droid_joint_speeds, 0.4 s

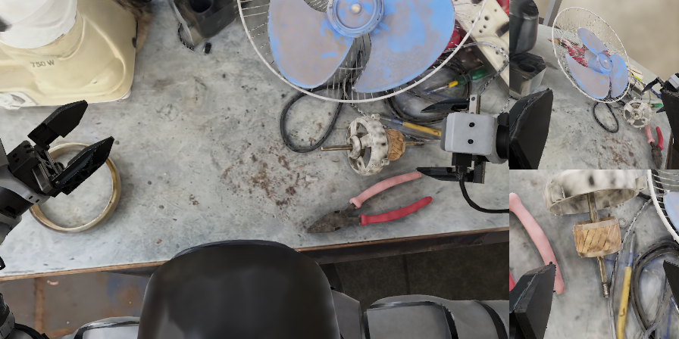R joints 1 -79 -10 8 29 -9 79, 231 -265 84, 25 58 -77, 97 -15 19, 80. L joints 5 59 45 -21 -90 52 -38, 252 179 205, 62 -78 4, -71 -53 46, 80. Camera 96 0 657, 19 -2 -98, -8 -100 0

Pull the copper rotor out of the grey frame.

[0.01, -0.15, 0.20, 0.05, 0.07, -0.24, -0.09, 0.00, -0.06, -0.07, -0.13, -0.01, 0.02, -0.09, -0.03, 0.00]
